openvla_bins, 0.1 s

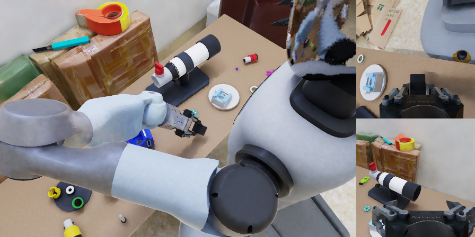R 323 -350 957, -77 6 64, 34 -81 48, 103. L 73 37 1019, 52 21 83, -40 92 2, 34. Camera 1415, 0 -51 -86

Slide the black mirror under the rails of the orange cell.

129 129 129 128 129 128 255 126 126 128 140 131 134 0
